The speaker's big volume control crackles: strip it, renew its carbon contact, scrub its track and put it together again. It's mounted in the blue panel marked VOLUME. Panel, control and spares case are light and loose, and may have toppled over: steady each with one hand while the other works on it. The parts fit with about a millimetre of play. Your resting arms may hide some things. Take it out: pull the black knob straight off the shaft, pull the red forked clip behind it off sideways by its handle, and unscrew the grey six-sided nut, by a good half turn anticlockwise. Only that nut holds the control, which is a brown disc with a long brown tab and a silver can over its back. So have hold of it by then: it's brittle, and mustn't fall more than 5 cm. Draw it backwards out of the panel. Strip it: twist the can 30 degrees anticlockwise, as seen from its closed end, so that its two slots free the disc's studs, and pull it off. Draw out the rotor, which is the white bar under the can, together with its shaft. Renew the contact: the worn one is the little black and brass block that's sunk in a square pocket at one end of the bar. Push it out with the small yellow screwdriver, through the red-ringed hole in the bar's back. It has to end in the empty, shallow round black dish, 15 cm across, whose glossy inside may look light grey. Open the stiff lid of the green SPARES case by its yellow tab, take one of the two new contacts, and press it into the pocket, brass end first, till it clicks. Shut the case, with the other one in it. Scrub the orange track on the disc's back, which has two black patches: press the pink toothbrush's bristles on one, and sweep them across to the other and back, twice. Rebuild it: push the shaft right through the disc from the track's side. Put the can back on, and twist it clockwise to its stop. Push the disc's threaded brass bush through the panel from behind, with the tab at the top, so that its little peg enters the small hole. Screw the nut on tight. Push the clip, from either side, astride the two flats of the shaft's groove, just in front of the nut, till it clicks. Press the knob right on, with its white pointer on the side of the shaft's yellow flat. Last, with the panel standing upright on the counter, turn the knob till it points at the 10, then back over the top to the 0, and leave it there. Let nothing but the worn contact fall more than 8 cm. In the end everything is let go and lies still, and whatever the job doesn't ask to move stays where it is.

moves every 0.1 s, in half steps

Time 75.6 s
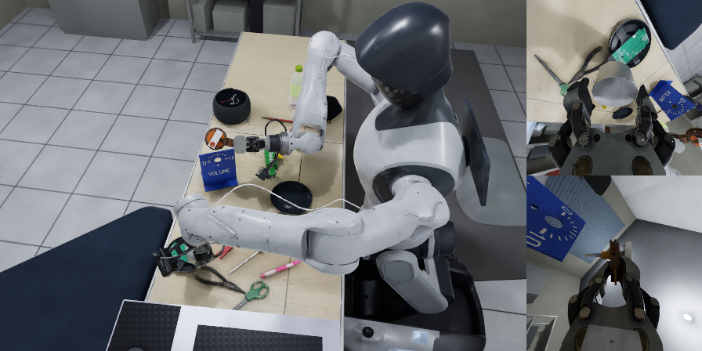C549 R476719476402489484519435426015e553675541 L458744390486596525451472582077e537664352

R501502504 L491528447486514497490
L489538430485514495490
L495526457490508496490
Re503520511 L493524460490508498490
Re504524516 L491530447489514497490
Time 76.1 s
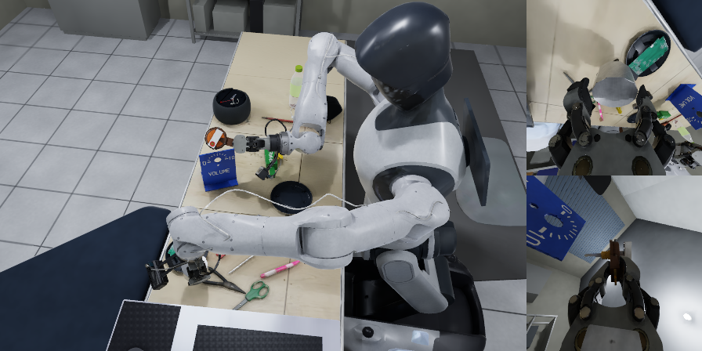C549 R476719476402489485519435426015e554678544 L456750377491598517461481590077e534667355

R501504501 L492540430483514494490
L493526457490508496490
L494528464492508497490
Re504520513 L493536455490512496490
Re504526516 L496538452489510494490
